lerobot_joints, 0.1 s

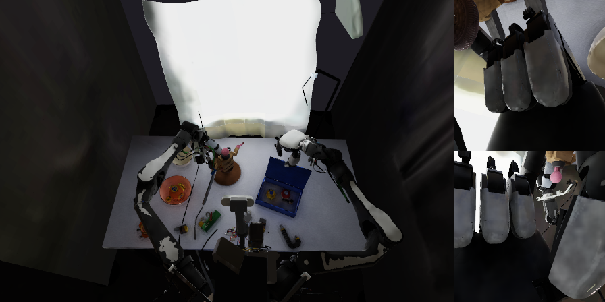R joints 6 -43 63 32 -30 -96, 445 -196 233, -27 50 -82, -88 -47 1, 34, tips 33 104 75, 35 44 80, 22 77 10, 38 76 -3, 52 74 -17. L joints 10 -85 109 0 59 -13, 533 89 134, 10 -92 -38, 43 38 -82, 10, tips 33 -86 71, 34 -49 73, 21 -71 12, 36 -70 -1, 51 -70 -13. Camera -127 9 1200, 53 3 -85, 4 -100 -2
{"right_j1.pos": 6.1, "right_j2.pos": -43.3, "right_j3.pos": 63.3, "right_j4.pos": 31.8, "right_j5.pos": -30.0, "right_j6.pos": -96.2, "right_grip.pos": 36, "right_thumb_x.pos": 32.9, "right_thumb_y.pos": 104.5, "right_thumb_z.pos": 75.3, "right_index_x.pos": 35.3, "right_index_y.pos": 44.4, "right_index_z.pos": 79.9, "right_middle_x.pos": 22.3, "right_middle_y.pos": 77.3, "right_middle_z.pos": 9.7, "right_ring_x.pos": 38.3, "right_ring_y.pos": 75.7, "right_ring_z.pos": -3.0, "right_little_x.pos": 51.8, "right_little_y.pos": 74.1, "right_little_z.pos": -17.4, "left_j1.pos": 10.3, "left_j2.pos": -85.1, "left_j3.pos": 109.1, "left_j4.pos": -0.2, "left_j5.pos": 59.0, "left_j6.pos": -12.6, "left_grip.pos": 11, "left_thumb_x.pos": 33.4, "left_thumb_y.pos": -85.7, "left_thumb_z.pos": 70.9, "left_index_x.pos": 33.6, "left_index_y.pos": -49.0, "left_index_z.pos": 73.3, "left_middle_x.pos": 21.3, "left_middle_y.pos": -70.9, "left_middle_z.pos": 11.7, "left_ring_x.pos": 35.6, "left_ring_y.pos": -69.9, "left_ring_z.pos": -0.6, "left_little_x.pos": 51.1, "left_little_y.pos": -69.6, "left_little_z.pos": -12.6}

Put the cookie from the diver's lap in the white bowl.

{"right_j1.pos": 6.1, "right_j2.pos": -43.3, "right_j3.pos": 63.3, "right_j4.pos": 31.8, "right_j5.pos": -30.0, "right_j6.pos": -96.2, "right_grip.pos": 43, "right_thumb_x.pos": 32.9, "right_thumb_y.pos": 104.2, "right_thumb_z.pos": 75.3, "right_index_x.pos": 35.3, "right_index_y.pos": 44.7, "right_index_z.pos": 79.8, "right_middle_x.pos": 22.3, "right_middle_y.pos": 77.3, "right_middle_z.pos": 9.7, "right_ring_x.pos": 38.3, "right_ring_y.pos": 75.7, "right_ring_z.pos": -3.0, "right_little_x.pos": 51.8, "right_little_y.pos": 74.1, "right_little_z.pos": -17.4, "left_j1.pos": 9.2, "left_j2.pos": -86.7, "left_j3.pos": 114.4, "left_j4.pos": -1.9, "left_j5.pos": 59.8, "left_j6.pos": -8.9, "left_grip.pos": 0, "left_thumb_x.pos": 33.4, "left_thumb_y.pos": -86.0, "left_thumb_z.pos": 71.0, "left_index_x.pos": 33.6, "left_index_y.pos": -48.9, "left_index_z.pos": 73.3, "left_middle_x.pos": 21.3, "left_middle_y.pos": -70.9, "left_middle_z.pos": 11.7, "left_ring_x.pos": 35.5, "left_ring_y.pos": -69.9, "left_ring_z.pos": -0.6, "left_little_x.pos": 51.1, "left_little_y.pos": -69.6, "left_little_z.pos": -12.6}
